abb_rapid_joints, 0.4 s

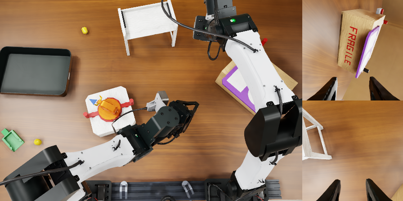R joints 12 111 100 -46 7 17, 490 -156 194, 54 1 -84, -11 -99 -9, 30. L joints -56 88 38 23 -3 -104, 239 -108 147, 52 -73 -45, 45 -22 87, 37. Camera 29 22 903, 30 0 -95, -1 -100 0
T_ROB_R: MoveAbsJ [12.5,111.5,100.3,-45.7,6.7,17.3], vmax, fine, tool0;
T_ROB_R: g_MoveTo 29.9;
T_ROB_L: MoveAbsJ [-55.6,88.3,38.3,23.3,-2.6,-104.4], vmax, fine, tool0;
T_ROB_L: g_MoveTo 36.8;

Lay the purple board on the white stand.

T_ROB_R: MoveAbsJ [16.9,115.9,102.2,-38.4,6.2,11.5], vmax, fine, tool0;
T_ROB_R: g_MoveTo 29.5;
T_ROB_L: MoveAbsJ [-63.8,105.2,40.2,46.9,-16.1,-100.3], vmax, fine, tool0;
T_ROB_L: g_MoveTo 36.0;
